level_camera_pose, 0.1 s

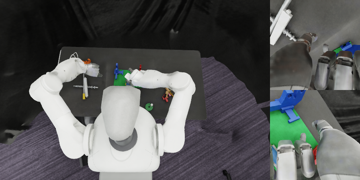R -28 1171 508, -57 40 72, -12 -90 41, 34, tips -40 -78 198, -37 -118 196, -17 -77 100, 3 -78 93, 23 -84 83. L -279 1154 484, -4 94 35, 100 2 5, 29, tips -45 76 198, -43 112 197, -20 75 101, 1 77 96, 18 80 85. Camera 1240, 1 95 30, 100 -1 0
R493793377443540572488410541034t500500500i500500500m500500500r500500500l500500500 L430788371496594535600502505029t500500500i500500500m500500500r500500500l500500500

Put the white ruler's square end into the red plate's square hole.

R493793377443540572488409541036t500499500 L428789370496594533600502505031
